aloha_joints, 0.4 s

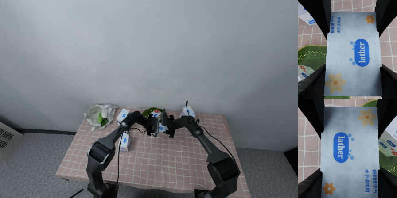R joints 22 100 -82 23 53 -79, 364 -61 185, 23 43 -88, 97 -2 24, 55. L joints -23 109 -86 -44 52 94, 367 -1 185, 15 -63 -76, -97 4 -23, 56. Camera -43 29 962, 65 4 -76, 7 -100 1
[-0.406, 1.894, -1.493, -0.768, 0.914, 1.633, 0.56, 0.391, 1.751, -1.430, 0.402, 0.924, -1.387, 0.56]

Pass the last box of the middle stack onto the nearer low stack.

[-0.398, 1.885, -1.463, -0.773, 0.898, 1.627, 0.16, 0.369, 1.732, -1.411, 0.412, 0.928, -1.387, 1.00]
